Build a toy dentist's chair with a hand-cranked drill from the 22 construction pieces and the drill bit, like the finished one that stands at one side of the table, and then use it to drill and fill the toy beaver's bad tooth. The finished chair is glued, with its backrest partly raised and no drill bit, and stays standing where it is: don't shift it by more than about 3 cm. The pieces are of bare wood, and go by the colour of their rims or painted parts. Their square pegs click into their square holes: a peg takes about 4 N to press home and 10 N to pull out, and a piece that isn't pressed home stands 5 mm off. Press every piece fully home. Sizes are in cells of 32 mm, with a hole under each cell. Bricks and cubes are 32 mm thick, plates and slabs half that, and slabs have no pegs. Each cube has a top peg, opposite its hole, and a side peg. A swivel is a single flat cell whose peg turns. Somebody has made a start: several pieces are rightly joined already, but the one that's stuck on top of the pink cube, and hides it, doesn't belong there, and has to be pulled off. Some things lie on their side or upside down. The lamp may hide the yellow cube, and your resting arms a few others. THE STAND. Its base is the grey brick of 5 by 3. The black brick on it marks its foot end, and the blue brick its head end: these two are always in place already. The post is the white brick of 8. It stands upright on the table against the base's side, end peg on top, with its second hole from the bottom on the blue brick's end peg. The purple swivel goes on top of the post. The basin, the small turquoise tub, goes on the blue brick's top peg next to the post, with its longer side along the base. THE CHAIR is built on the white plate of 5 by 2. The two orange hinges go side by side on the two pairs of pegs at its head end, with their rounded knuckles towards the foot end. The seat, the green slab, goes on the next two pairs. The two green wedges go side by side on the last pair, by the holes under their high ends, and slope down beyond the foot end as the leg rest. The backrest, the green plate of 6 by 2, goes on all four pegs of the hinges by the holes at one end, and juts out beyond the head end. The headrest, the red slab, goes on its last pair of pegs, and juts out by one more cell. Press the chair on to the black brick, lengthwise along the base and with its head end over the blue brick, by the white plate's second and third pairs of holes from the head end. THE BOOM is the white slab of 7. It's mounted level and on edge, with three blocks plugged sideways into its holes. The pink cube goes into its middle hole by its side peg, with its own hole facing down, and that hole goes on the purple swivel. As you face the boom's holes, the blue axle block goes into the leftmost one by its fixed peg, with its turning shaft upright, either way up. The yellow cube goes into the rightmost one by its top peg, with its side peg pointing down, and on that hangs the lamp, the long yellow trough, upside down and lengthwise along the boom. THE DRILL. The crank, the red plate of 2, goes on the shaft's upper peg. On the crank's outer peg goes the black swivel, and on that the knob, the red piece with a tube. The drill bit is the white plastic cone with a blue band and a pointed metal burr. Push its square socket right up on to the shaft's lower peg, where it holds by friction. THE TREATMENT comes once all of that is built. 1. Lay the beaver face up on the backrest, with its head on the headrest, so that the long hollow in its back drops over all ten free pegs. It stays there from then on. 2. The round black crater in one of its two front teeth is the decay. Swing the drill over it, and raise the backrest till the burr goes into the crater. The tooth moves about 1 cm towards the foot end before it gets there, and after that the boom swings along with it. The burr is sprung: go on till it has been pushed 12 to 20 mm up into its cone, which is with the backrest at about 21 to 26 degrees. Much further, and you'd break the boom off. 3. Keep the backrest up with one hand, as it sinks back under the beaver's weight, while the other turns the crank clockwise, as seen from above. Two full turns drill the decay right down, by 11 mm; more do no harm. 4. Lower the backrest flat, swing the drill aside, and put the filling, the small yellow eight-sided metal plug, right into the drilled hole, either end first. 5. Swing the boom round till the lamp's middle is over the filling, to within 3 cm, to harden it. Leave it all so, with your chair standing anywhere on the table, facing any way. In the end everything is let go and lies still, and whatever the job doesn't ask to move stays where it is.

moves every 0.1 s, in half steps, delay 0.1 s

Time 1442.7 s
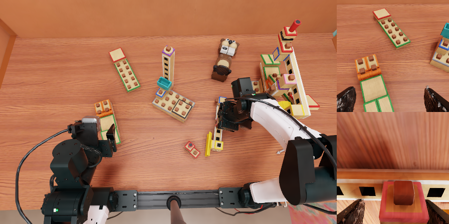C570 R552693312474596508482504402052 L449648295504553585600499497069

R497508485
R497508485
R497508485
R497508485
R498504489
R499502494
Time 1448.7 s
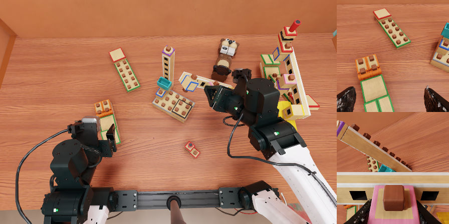C570 R533639323452550572580559512031 L449648295503553585600499497069

R503454539520516500490
R500456535520512502490
R496450532522510502490
R495452528522506502490
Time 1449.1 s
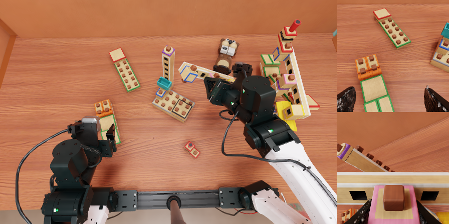C570 R533636328458543580581557512031 L449648295503553585600499497069

R496460524518506501490
R494462521518504501490
R492464521516504501490
R494466521516504501490
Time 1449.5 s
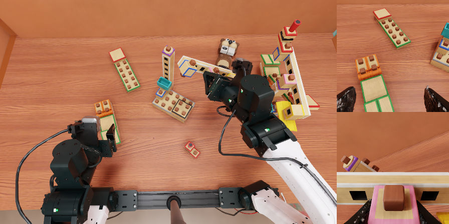C570 R532633331460537584581557514031 L449648295503553585600499497069

R497470518512504500490
R498472512510502500490
R499474508510500502490
R497472507510500502490
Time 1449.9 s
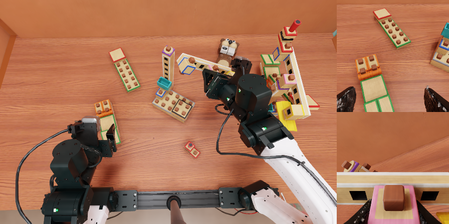C570 R531632333461535585581556514031 L449648295503553585600499497069

R497474507508500501490
R497476506508500501490
R497476506508500501490
R497476506508500501490
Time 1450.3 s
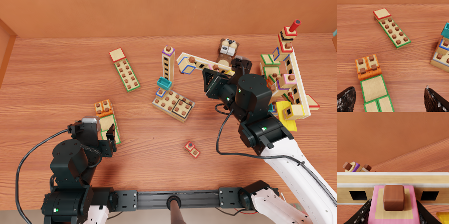C570 R531632333461534586581556514031 L449648295503553585600499497069

R497476506508500501490
R497476506508498501490
R497476506508498501490
R497476506508498501490
R497476506508498501490
R497476506508498501490
R497476506508498501490
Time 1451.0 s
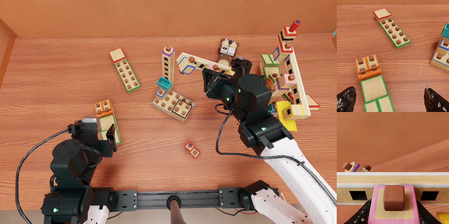C570 R531631333462534586582556514031 L449648295503553585600499497069

R497478506506498501490
R499482504
R499482504
R499482504
R499482504
R499482504
R499482504
R499484504
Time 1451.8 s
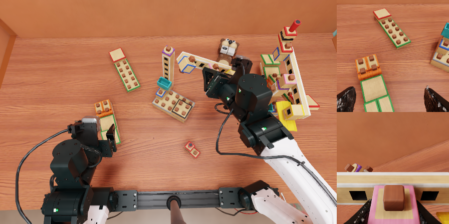C570 R531630333461533586581556515031 L449648295503553585600499497069

R499488504
R502494502
hold
hold
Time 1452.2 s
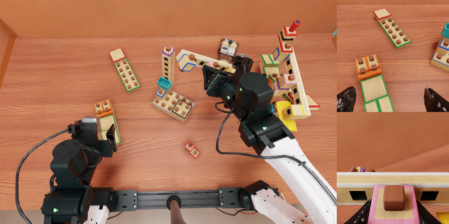C570 R531629334461532586581556516031 L449648295503553585600499497069

hold
R475504503511492496490
R452508505520484492490
R434532496523474486490
R426570482517468477490
R424588470515466472490
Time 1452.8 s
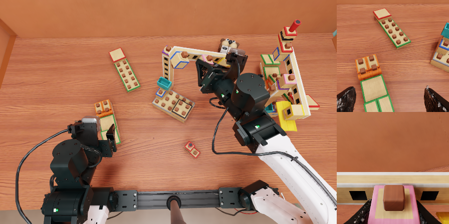C570 R524624336454517587580552532031 L449648295503553585600499497069

R424584461517464473490
R427576454521464473490
R430576448523464474490
R434576441523466474490
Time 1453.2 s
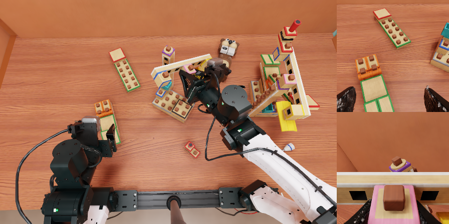C570 R512630332440509580576537553031 L449648295503553585600499497069

R437578435523466474490
R442574430527466475490
R447570425529468475490
R452570418529468477490 L502506498495504503482
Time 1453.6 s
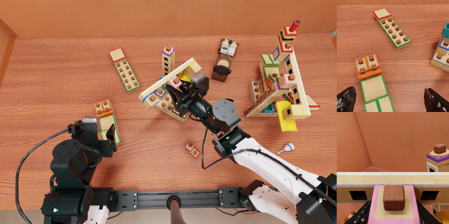C570 R501635323428500569568519571031 L449648295503553585600499497069

R457568415529468477490 L505510497489508504482
R464566412530470479490 L511518494480518508491
R468564409532470480490 L515518495474526509500
R473560403534472480490 L523506494474534507500
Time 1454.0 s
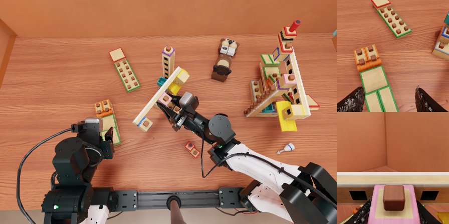C570 R494639311418491556556498583031 L449654293504562578600500494052

R478560400534472482490 L529492495477540506500
R483554405534472482490 L534486492479544502500
R484554412534474482490 L534484492480546498500
R475550440532472480490 L536480493481548492500
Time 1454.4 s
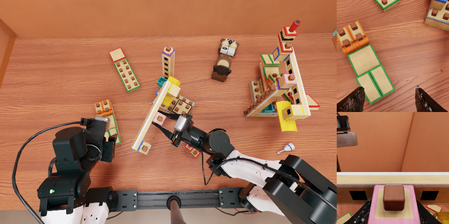C570 R490642298410483540544476587031 L452659289514577562598499479052

R462550464533470476490 L538476495484548487500
R451548499531468473490 L540470495487550481500
R445532522537466478490 L541464498490548478500
R452534538536464480490 L542456502495548471500
